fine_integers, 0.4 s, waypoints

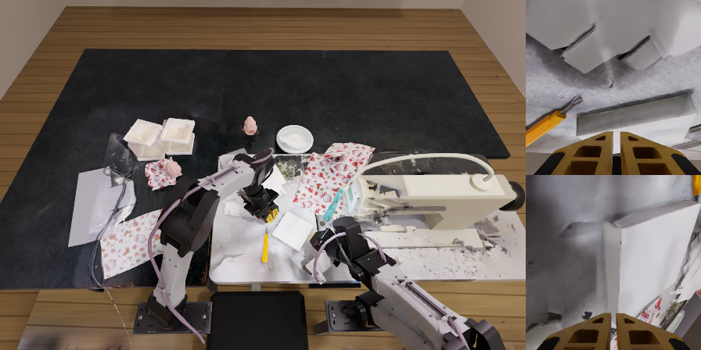R 205 -146 45, 49 41 -77, 43 65 62, 2. L 287 -13 42, -29 -40 -87, 68 -73 11, 3. Camera -83 30 889, 53 -2 -85, -1 -100 1
20495,-14621,4517,8455,25243,8243,164,28695,-1251,4166,26087,9856,-6157,303

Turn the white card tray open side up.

21091,-15027,2317,8449,25324,8185,160,28893,-1454,2766,25914,10188,-6095,260
